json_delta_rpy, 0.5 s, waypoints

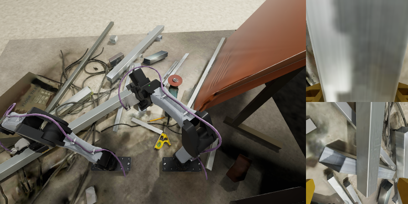R 300 60 194, 39 37 -84, 66 53 54, 91. L 85 533 61, -13 -6 -99, 79 59 -14, 49. Camera -165 -28 907, 52 0 -85, 1 -100 1

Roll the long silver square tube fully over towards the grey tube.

{"right": {"position": {"x": 9.9, "y": 7.0, "z": 13.5}, "rotation": {"roll": 2.7, "pitch": -4.1, "yaw": 0.0}, "grip": 0.97}, "left": {"position": {"x": 41.1, "y": -50.8, "z": 41.0}, "rotation": {"roll": 3.0, "pitch": -4.0, "yaw": 3.7}, "grip": 0.14}}
